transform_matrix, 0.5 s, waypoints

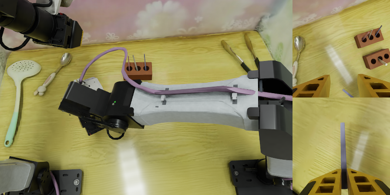R 166 171 84, 30 40 -86, 48 -85 -23, 6. L 311 204 243, 42 -28 -86, -32 -94 14, 32. Camera -44 45 634, 43 -4 -90, -5 -100 2
right matrix: 0.824 0.478 0.304 0.166 0.344 -0.848 0.403 0.171 0.450 -0.228 -0.863 0.084; gripper: 0.006
left matrix: 0.848 -0.322 0.421 0.311 -0.218 -0.936 -0.275 0.204 0.483 0.141 -0.864 0.243; gripper: 0.032

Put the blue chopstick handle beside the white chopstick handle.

right matrix: 0.985 -0.092 -0.144 0.157 -0.007 -0.863 0.504 0.066 -0.171 -0.496 -0.851 0.155; gripper: 0.000
